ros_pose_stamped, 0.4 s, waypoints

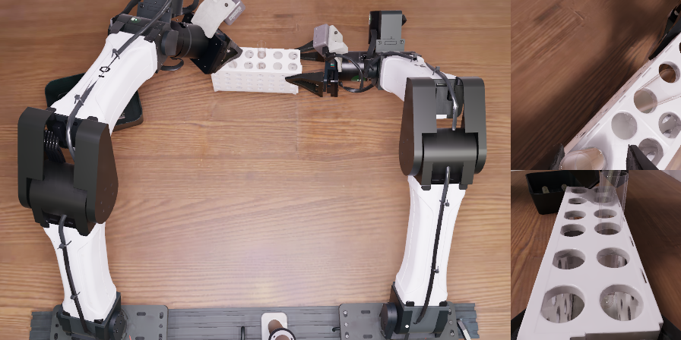R 477 -79 73, 9 98 -16, 100 -9 -1, 51. L 495 38 118, 31 -62 -72, -75 -63 21, 34. Camera 44 -11 906, 26 1 -97, -1 -100 -1
right_pose: {position: {x: 0.4768, y: -0.0786, z: 0.0726}, orientation: {x: -0.565, y: -0.510, z: -0.476, w: 0.441}}
right_gripper: {position: 0.0514}
left_pose: {position: {x: 0.4953, y: 0.0382, z: 0.1176}, orientation: {x: 0.857, y: -0.356, z: 0.282, w: 0.242}}
left_gripper: {position: 0.0336}

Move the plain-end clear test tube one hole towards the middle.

right_pose: {position: {x: 0.4770, y: -0.0793, z: 0.0736}, orientation: {x: -0.563, y: -0.511, z: -0.478, w: 0.440}}
right_gripper: {position: 0.0111}
left_pose: {position: {x: 0.4960, y: 0.0383, z: 0.1195}, orientation: {x: 0.856, y: -0.359, z: 0.282, w: 0.243}}
left_gripper: {position: 0.0000}
